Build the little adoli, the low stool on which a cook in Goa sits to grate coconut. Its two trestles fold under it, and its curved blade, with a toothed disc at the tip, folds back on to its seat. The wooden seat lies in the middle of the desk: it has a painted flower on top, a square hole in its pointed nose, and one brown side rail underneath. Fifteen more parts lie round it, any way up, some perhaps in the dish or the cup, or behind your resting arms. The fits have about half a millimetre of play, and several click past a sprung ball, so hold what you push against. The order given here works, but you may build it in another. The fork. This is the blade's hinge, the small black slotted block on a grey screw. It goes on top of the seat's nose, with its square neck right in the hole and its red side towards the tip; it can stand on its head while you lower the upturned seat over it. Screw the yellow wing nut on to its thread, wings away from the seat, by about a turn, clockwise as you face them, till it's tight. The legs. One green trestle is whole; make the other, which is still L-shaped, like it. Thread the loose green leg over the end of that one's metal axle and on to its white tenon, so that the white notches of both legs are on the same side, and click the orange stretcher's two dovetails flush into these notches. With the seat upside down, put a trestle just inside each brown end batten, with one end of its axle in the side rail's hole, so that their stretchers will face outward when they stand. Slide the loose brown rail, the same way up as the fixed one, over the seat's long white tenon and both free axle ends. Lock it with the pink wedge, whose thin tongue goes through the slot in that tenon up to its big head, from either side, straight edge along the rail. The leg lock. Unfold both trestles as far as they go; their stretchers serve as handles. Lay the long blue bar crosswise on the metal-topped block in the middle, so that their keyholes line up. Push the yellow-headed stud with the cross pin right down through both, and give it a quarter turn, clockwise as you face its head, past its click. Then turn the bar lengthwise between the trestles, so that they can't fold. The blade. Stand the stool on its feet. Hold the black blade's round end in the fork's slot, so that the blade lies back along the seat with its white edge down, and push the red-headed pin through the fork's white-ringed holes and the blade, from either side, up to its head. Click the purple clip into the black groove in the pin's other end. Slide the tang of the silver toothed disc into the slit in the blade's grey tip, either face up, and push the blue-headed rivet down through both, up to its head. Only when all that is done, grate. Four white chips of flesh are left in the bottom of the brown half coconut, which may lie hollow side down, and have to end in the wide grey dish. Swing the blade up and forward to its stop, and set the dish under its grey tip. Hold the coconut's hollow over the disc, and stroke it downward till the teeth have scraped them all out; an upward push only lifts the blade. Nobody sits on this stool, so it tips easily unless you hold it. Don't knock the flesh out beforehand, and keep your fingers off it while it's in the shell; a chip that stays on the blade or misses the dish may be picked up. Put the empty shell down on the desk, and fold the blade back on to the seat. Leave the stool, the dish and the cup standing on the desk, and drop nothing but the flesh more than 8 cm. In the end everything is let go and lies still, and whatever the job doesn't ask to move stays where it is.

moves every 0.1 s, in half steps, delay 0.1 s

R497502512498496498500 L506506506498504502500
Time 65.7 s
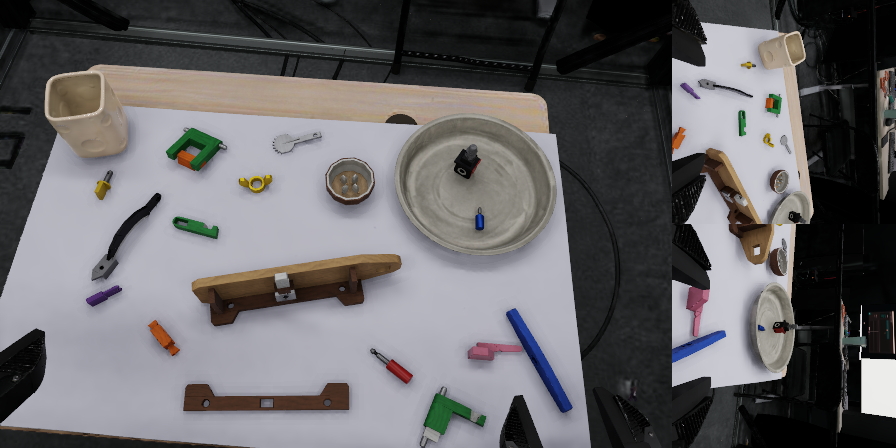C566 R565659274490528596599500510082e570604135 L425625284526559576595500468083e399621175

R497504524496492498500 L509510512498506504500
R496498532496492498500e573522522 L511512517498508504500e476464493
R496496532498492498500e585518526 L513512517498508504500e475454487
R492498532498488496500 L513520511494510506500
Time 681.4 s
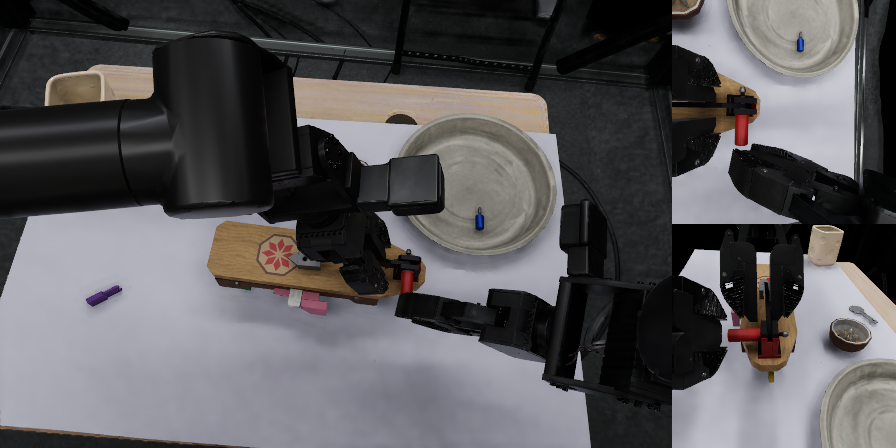C566 R522656292432566531568573493000e582529260 L516657305541591496492499400015e419580282

R497500490 L503492510
R496500492 L503492510
R496500492 L503492510
R496500492 L503494510
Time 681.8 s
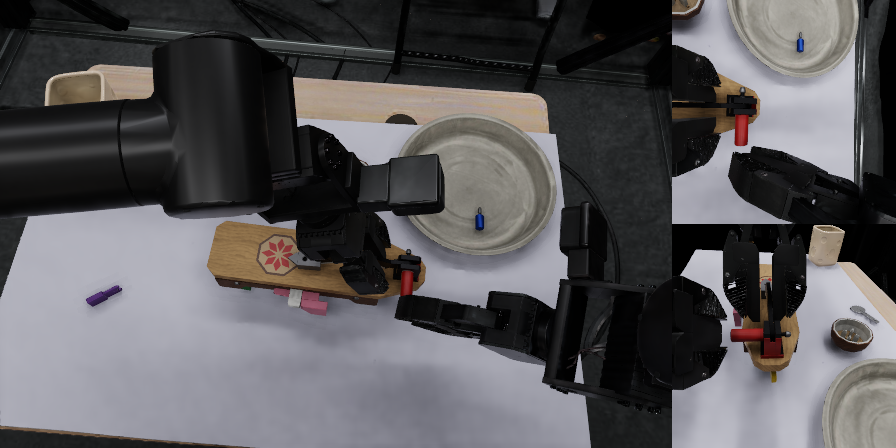C566 R522656291432566531568573493000e582529259 L516657305541591496492500400015e419580282

R496500492 L502496508
R496500492 L502496506
R498500494 L502496504
L502498504
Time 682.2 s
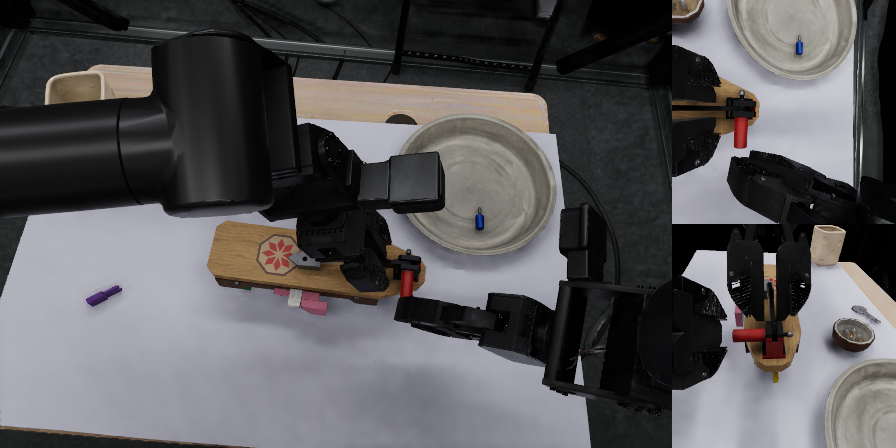C566 R522656291431566530568573493000e582529259 L516656306542591497493500400015e418579282

L502498504
L502498504
L502498504
L502498502
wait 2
L478458503
L456418504500498502500
L453438512502494504500
L466482504502494504500
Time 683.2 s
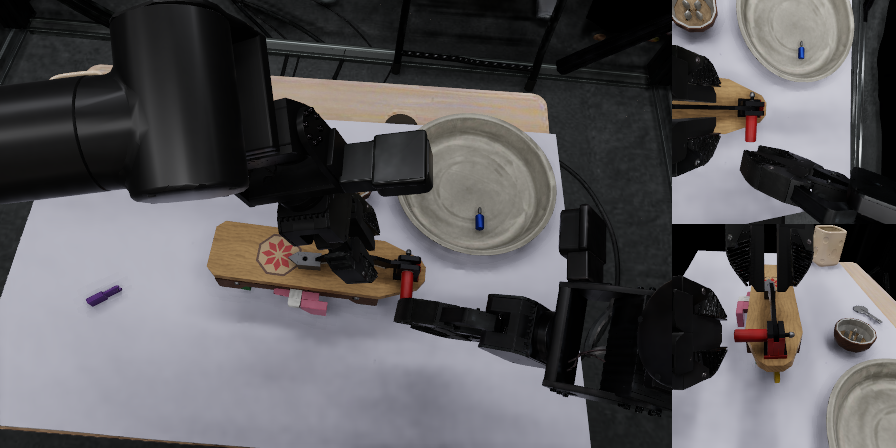C566 R522656290431566530567573493000e582529259 L511647306541591497493500400015e415575281

L468508496498494506500
L468508498498494508500
L466506500500494508500
L466506500500494506500
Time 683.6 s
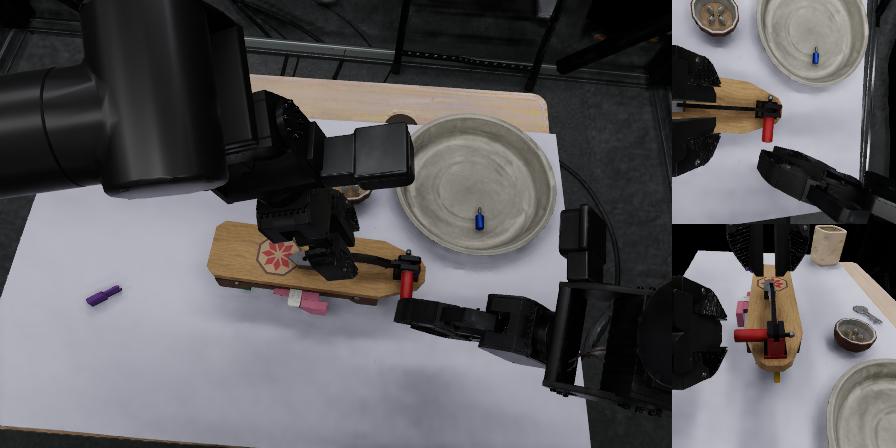C566 R522656290431566530567573493000e582529259 L505647306537593498497499400015e413573279

L466508500498494506500
L466508498498494508500
L476506499498496506500
L478506499498496504500
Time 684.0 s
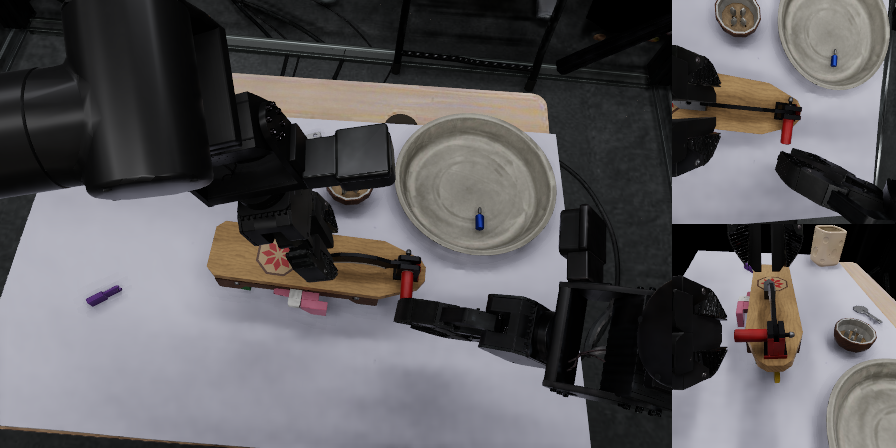C566 R522656290431566530567573493000e582529259 L499648306533594499501498400015e410573278

L472506499498494506500
L466508498498494508500
L466506498500494508500
L466508498500494506500e488480491
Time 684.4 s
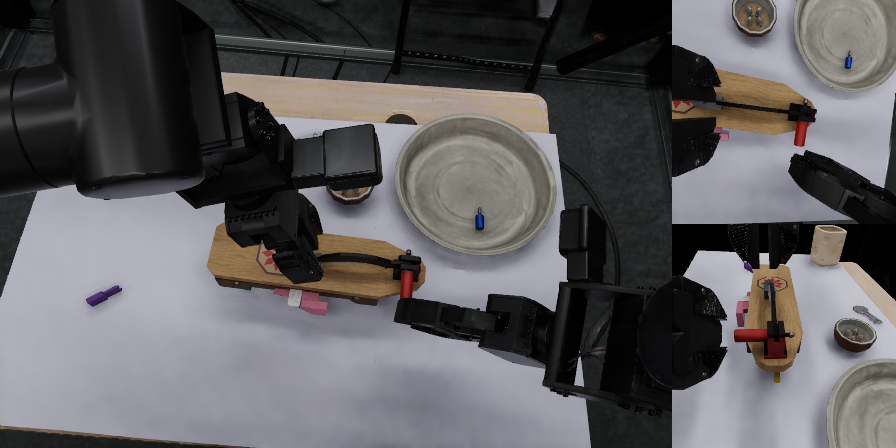C566 R522656290431566530567573493000e582529259 L495649306530596499504497400015e409572277

L468506498498494506500e488478491
L464506502498494508500
L466508502498494508500
L476506501500496504500
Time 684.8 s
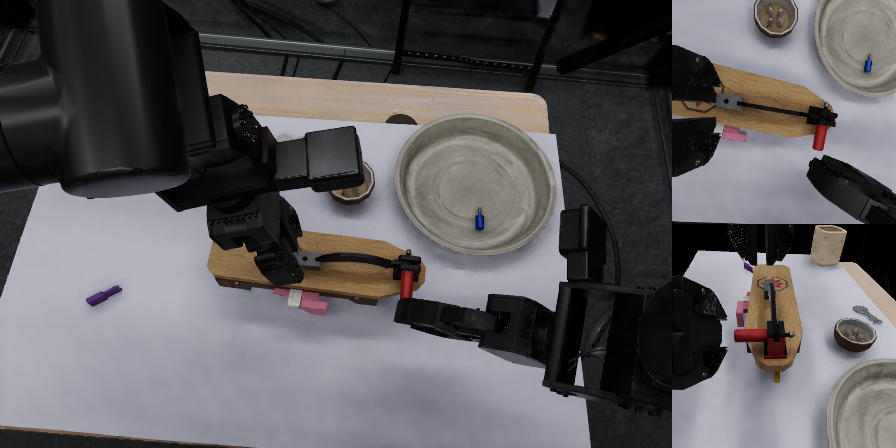C566 R522656290431566530567573493000e582529259 L489650305525597499508496400015e408569276

L476506499500496504517
L470506498498494506517e494480492
L466506498498494508513e494476492
L466506502500494508506
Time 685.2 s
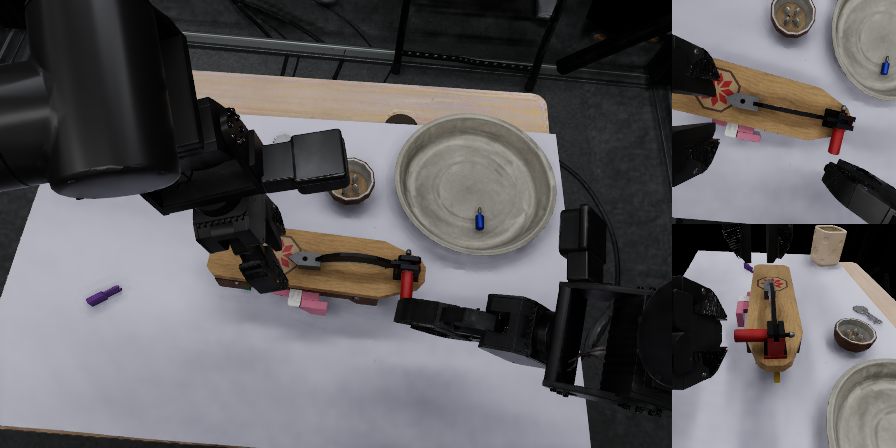C566 R522656290431566530567573493000e582529259 L484651305522597498511496401029e406568275

L466506500500494508500
L466508498498494508500
L466508498498494506500
L466508498498492506500e493480490
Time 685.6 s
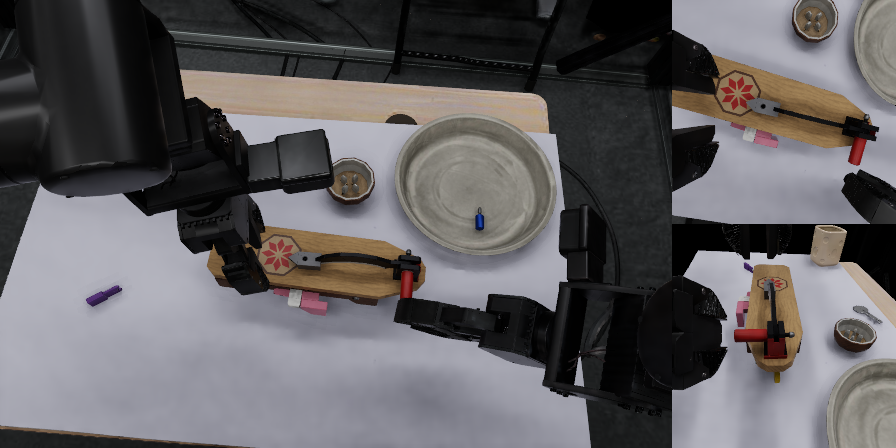C566 R522656290431566530567573493000e582529259 L478652305517598498515496401032e405566274

L476504499498494504500e496476492
L476502501500496506500
L472506501500496506500
L468508498498494508500
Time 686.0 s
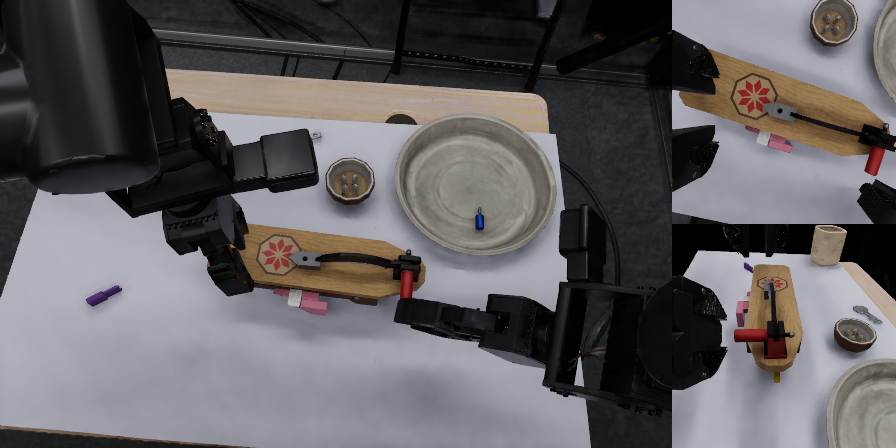C566 R522656290431566530567573493000e582529259 L473653305514599498518496402032e404563273

L466508498498494508500
L468506498498494506500e496480492
L466506498498494506500e495478490
L464506500500492508500
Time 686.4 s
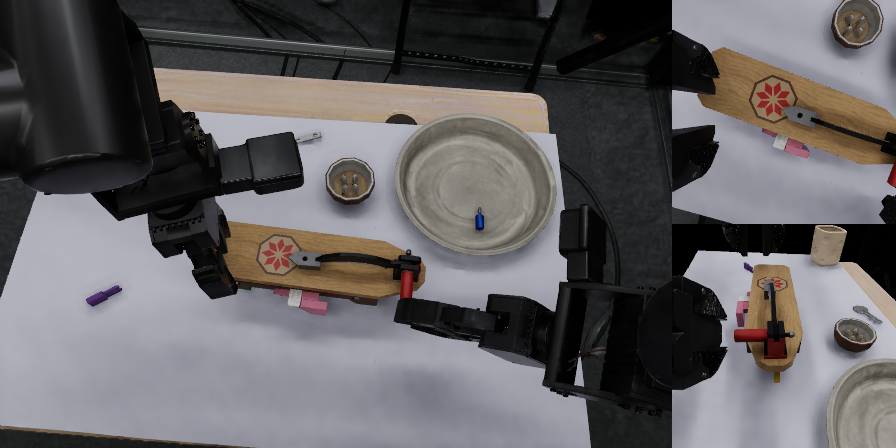C566 R522656290431566530567573493000e582529259 L466655304509600497522495403032e403562271

L466506500500492508500
L476504499498496504500
L476504499498496504500
L472506499498494506500e500480494
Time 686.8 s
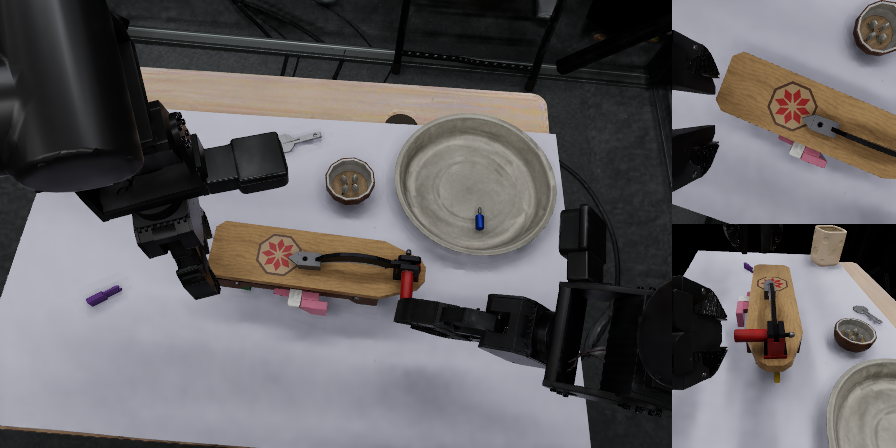C566 R522656290431566530567573493000e582529259 L462655304506600497526495403032e403560271

L466508498498494508500e500476492
L466506500500494508500
L468506498500494506500
L468506498498494506500
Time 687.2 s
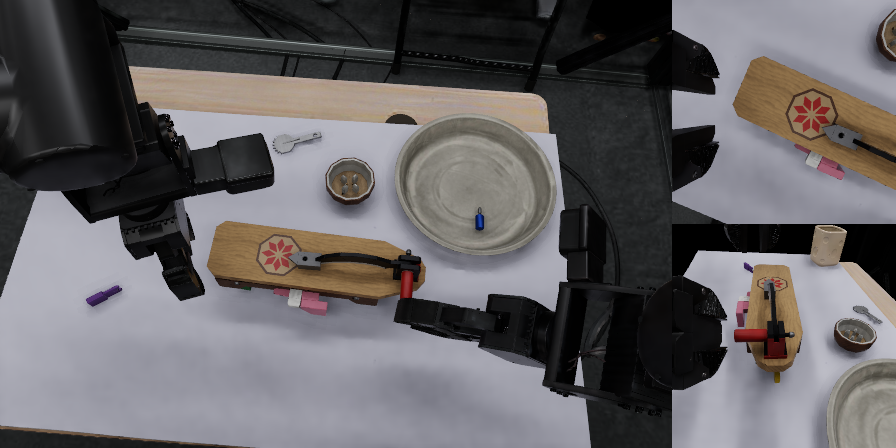C566 R522656290431566530567573493000e582529259 L456657304502600496529495404032e403558270

L466506498498494508500e500484494
L466506498498494508500e502482494
L476504501500496504500
L478504501500496504500
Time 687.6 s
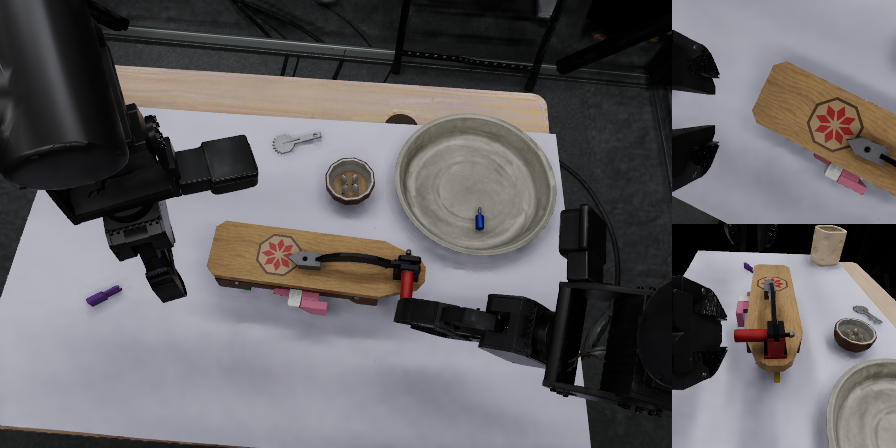C566 R522656290431566530567573493000e582529259 L450658304497600494533496406032e403556269

L472506499498494506500
L466506498498494508500e502484496
L466506498498494506500e502482494
L468506498500494506500
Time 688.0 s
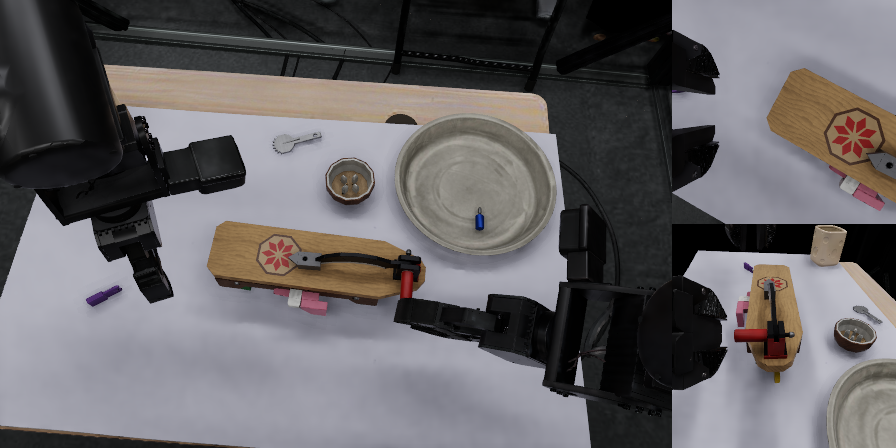C566 R522656290431566530567573493000e582529259 L446659304494600493536496407032e403555268

L468506498500494508500
L466506496498492508500
L466506498498492506500
L478506497498496504500e506482496
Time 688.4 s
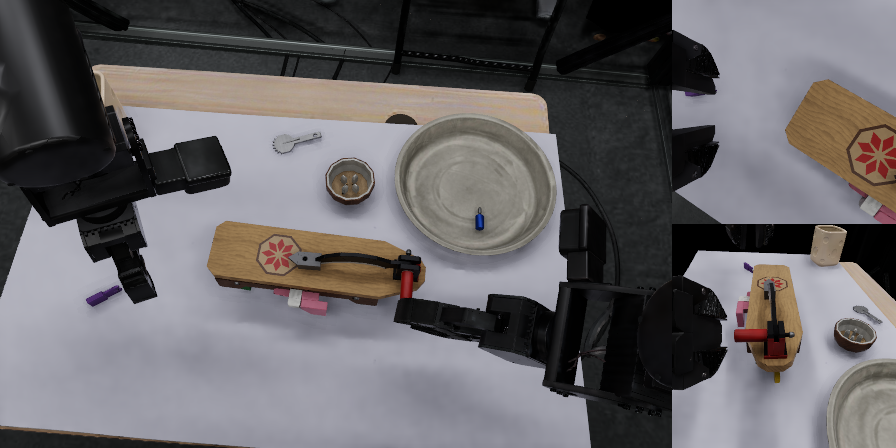C566 R522656290431566530567573493000e582529259 L440660303490599492540497408032e403554268

L476506497498496504500e508480498
L472506499500496506500
L468508498500494508500
L468510496498494508500
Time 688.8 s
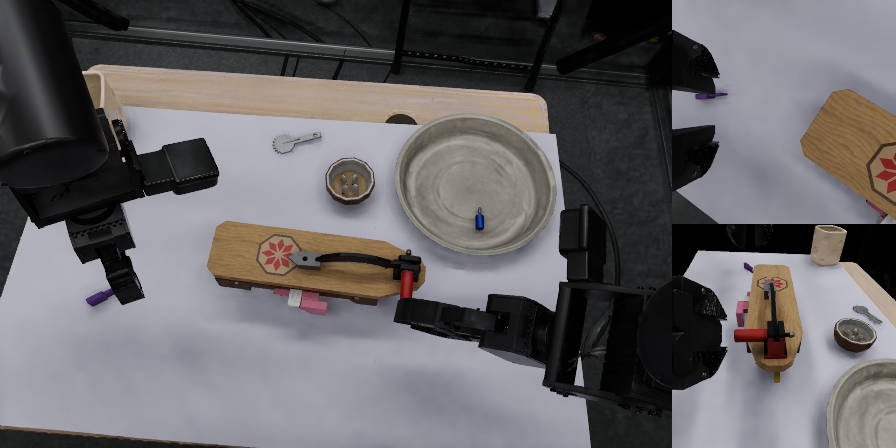C566 R522656290431566530567574493000e582529259 L435661303487599492542498409032e403552267

L466510496498494506500
L466510496498494506500e506490500
L468510496498492506500e510488502
L470508498498494508500
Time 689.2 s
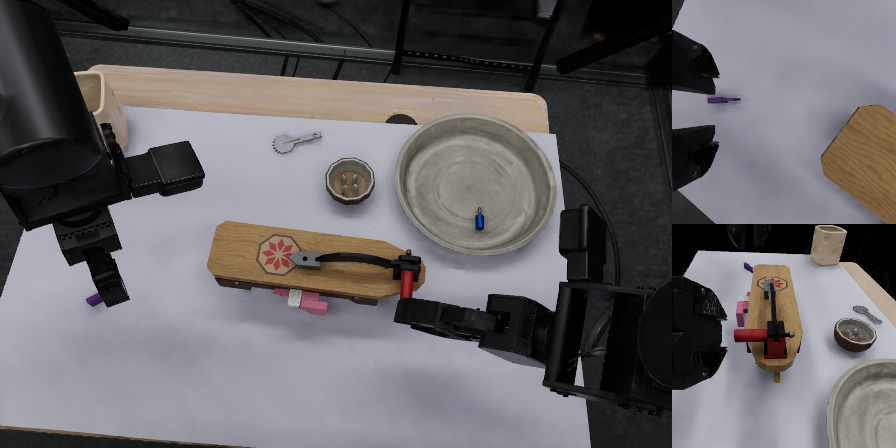C566 R522656290431566530567574493000e582529259 L429663303483598490546499411032e403551268

L478506499498496506500
L486512497
L488516497
L490518498
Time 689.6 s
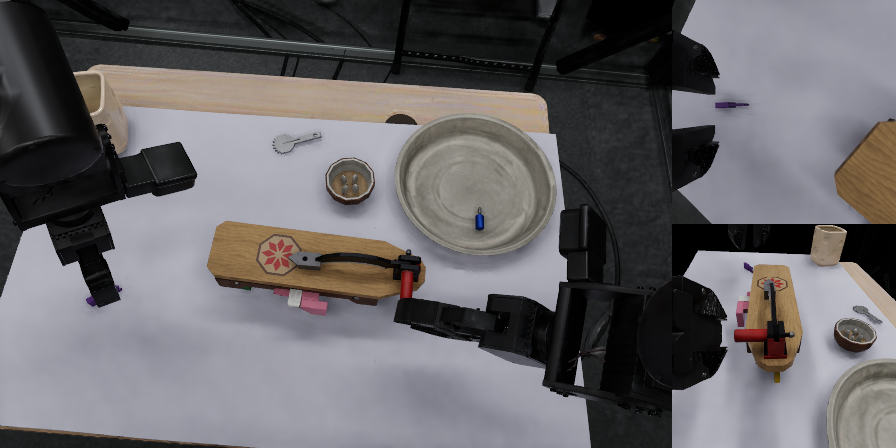C566 R522656290431566530567574493000e582529259 L426665303480597488548499412032e405551268

L490518498500498502500e508498506
L490516498e512496507
L490512499
L492510502500498502500
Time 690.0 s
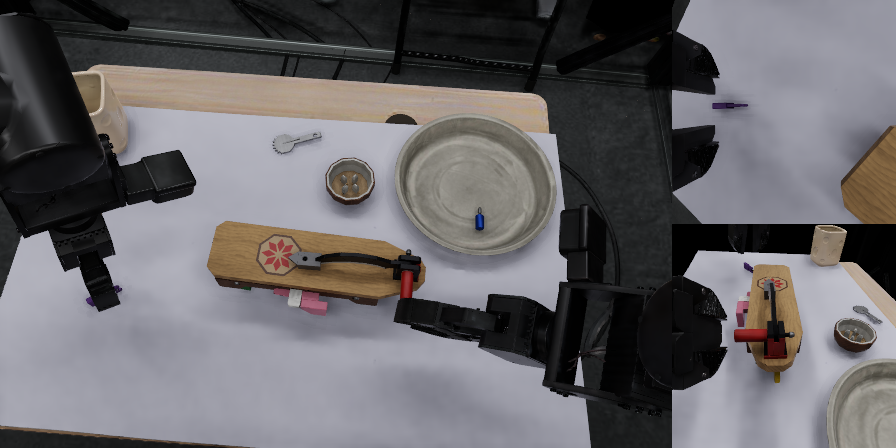C566 R522656290431566530567574493000e582529259 L424668302480597488549499413032e406551269

L494510500
L494510496
L494510498
L494510498
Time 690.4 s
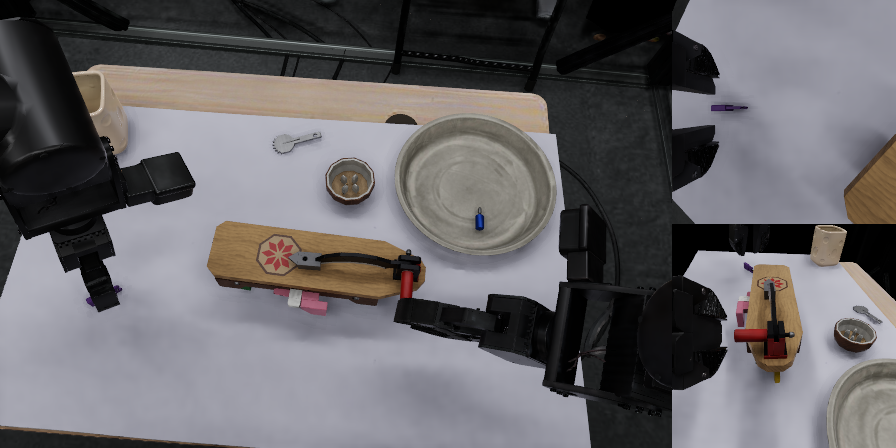C566 R522656290431566530567574493000e582529259 L424669303479597488549500413032e406552270

L494510498500498502500
L494510498
L494510498
L494508500
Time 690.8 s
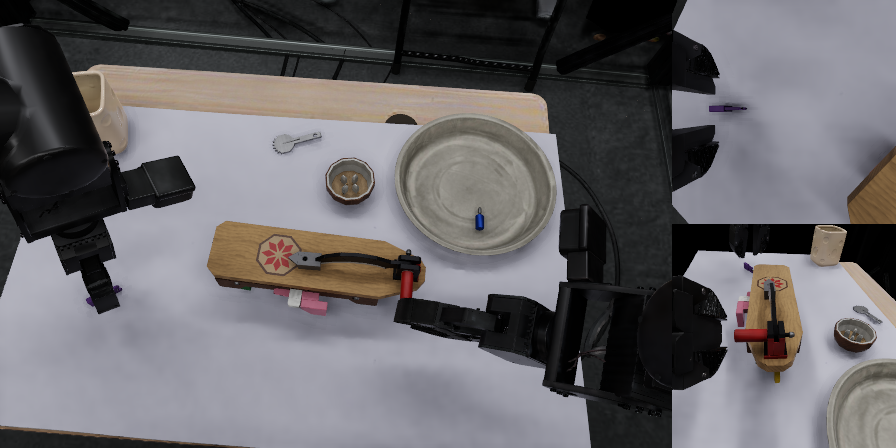C566 R522656290431566530567574493000e582529259 L423671302478597488549500413032e406553270

L494508500
L496510498498498502500
L494510498
L494508498
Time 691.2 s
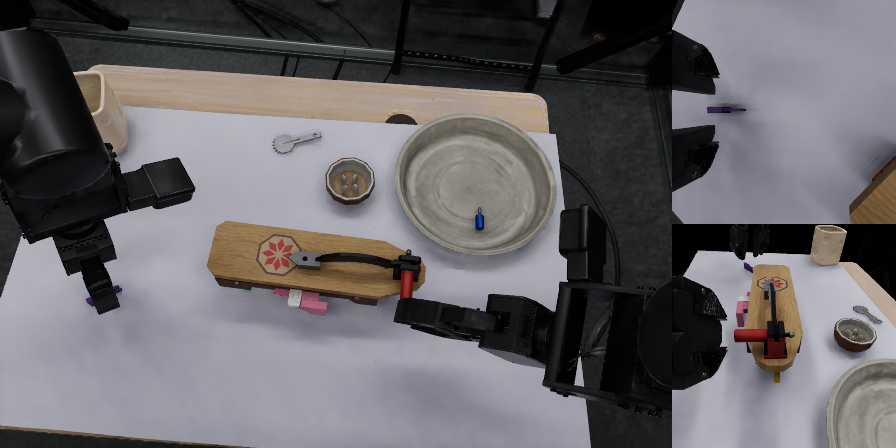C566 R522656290431566530567574493000e582529259 L422672303478597487550500413032e406554271

L496506498
L498504498
hold
hold
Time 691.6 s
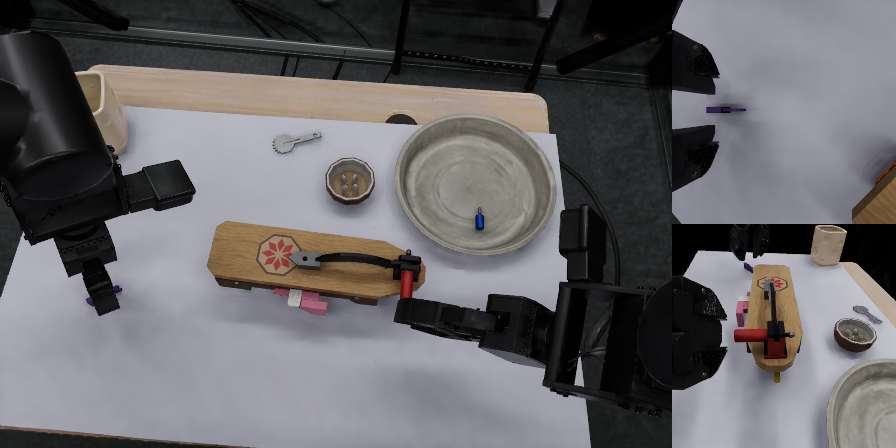C566 R522656290431566530567574493000e582529259 L422673302478597487550500413032e406555271

hold
L496508498500498500491
L494514498500498500491
L494516496500498500493
L494514498
L496514496
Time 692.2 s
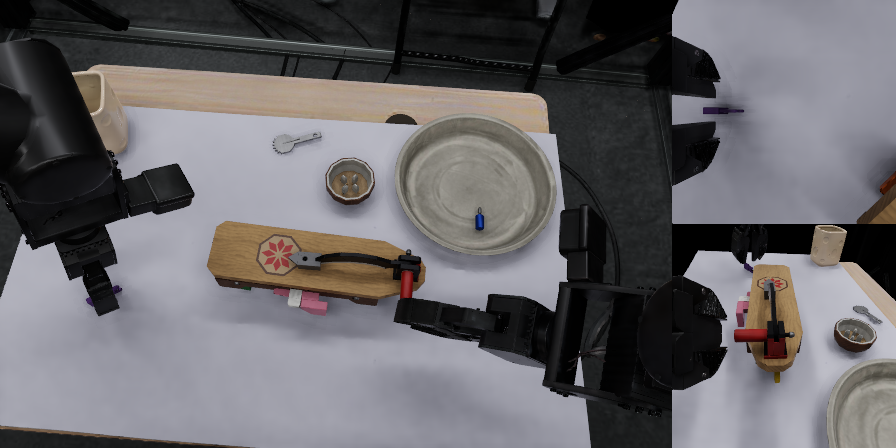C566 R522656290431566530567574493000e582529259 L421675302478597487551500414025e406556272

L496512498
L496512498
L496510498
L496508498
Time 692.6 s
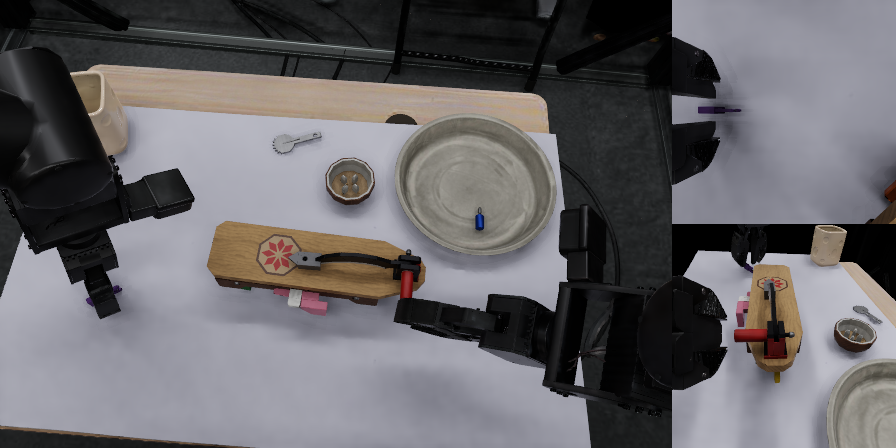C566 R522656290431566530567574493000e582529259 L421678302478597487551500414024e406557272

L496508498
L496508500
L496508498
L496508500
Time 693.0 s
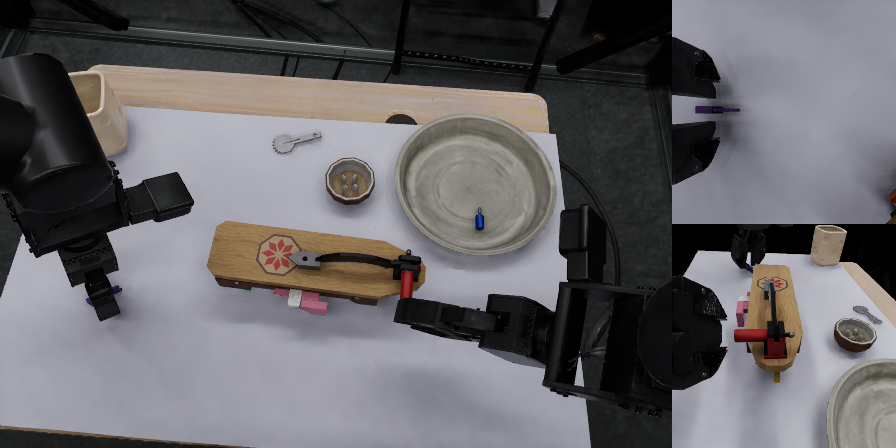C566 R522656290431566530567574493000e582529259 L420679301478597487551500414024e406558272

L496508498
L496508498
L498510498
L498510500
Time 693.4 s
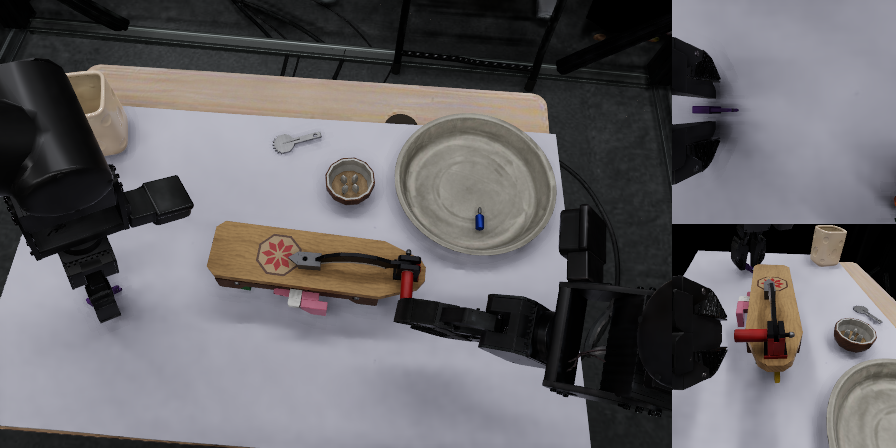C566 R522656290431566530567574493000e582529259 L420681301478597487551500414024e406559272

L496508500
L496504500e492508496
Le492506496
hold
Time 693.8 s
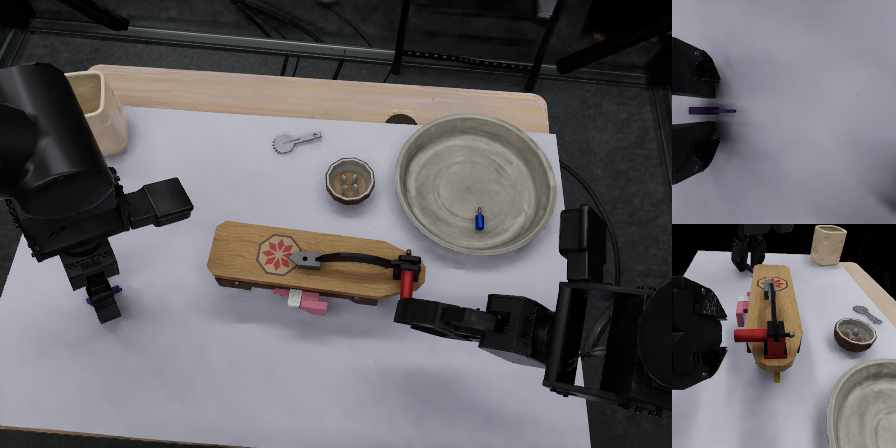C566 R522656290431566530567574493000e582529259 L420682301478597487551500414024e405560272

hold
hold
L500502498500498498476
L500502498500498498476
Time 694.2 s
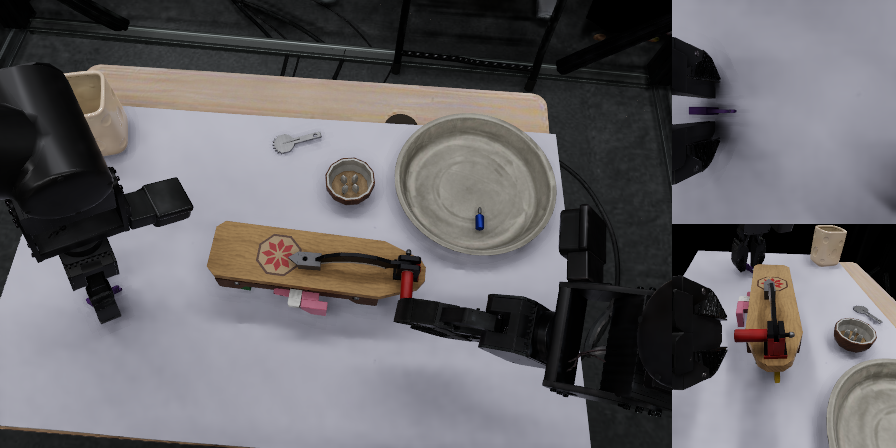C566 R522656290431566530567574493000e582529259 L420682301478597487551500414021e405560272

L498500500500500500483
L498500500500500500494
L498500500500500500493
L498500500500500500493
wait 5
L502488498500502500493
L504476500500506502493
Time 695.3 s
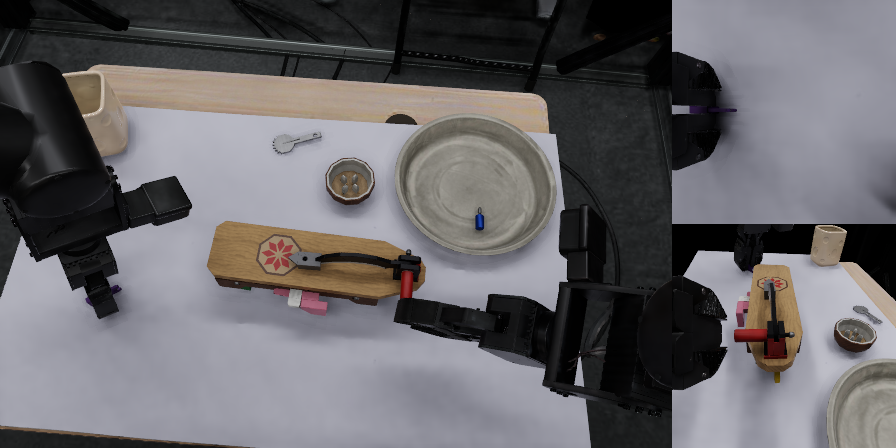C566 R522656290431566530567574493000e582529259 L420681301478597487551500414008e405560272

L504468502500506502493
L506468504500506502493
L506468504500508502493
L508468504500508502493
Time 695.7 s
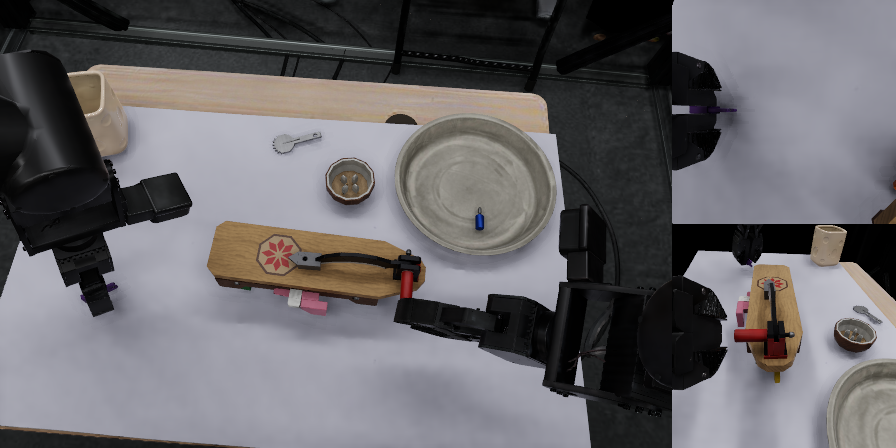C566 R522656290431566530567574493000e582529259 L420676301477596487548500412008e405557271

L506468504500506502493
L504478504
L506478504500508502493
L510472502498512502493
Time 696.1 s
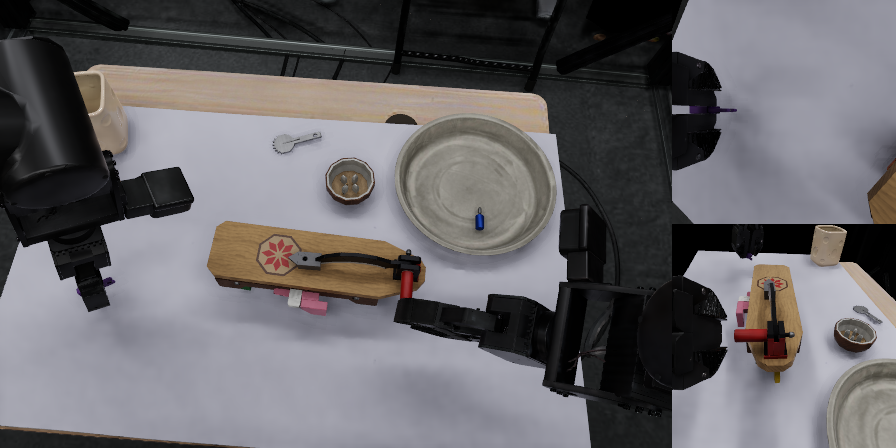C566 R522656290431566530567574493000e582529259 L421671301476596488544500410008e406553270

L510468504498512504493
L508470506500512504493
L510470504500512504493
L510468504500512504493
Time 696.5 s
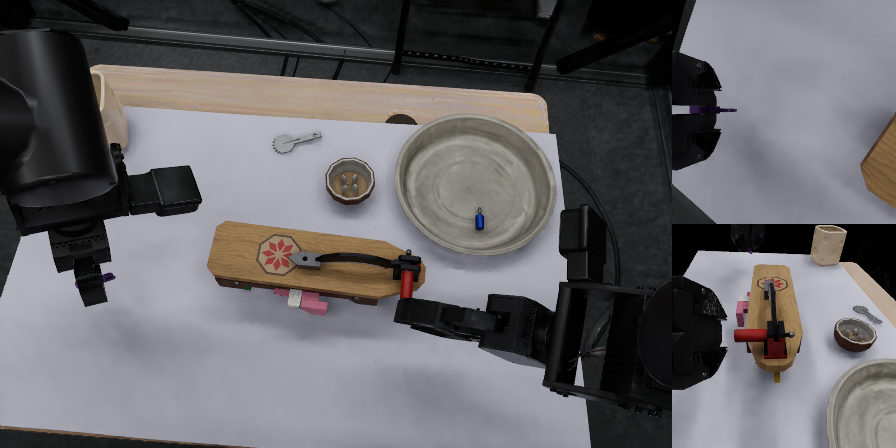C566 R522656290431566530567574493000e582529259 L423665301473595489536499407008e408549270

L508472504500510504493
L508474504498510504493
L508472504498512504493
L510470506500514504493
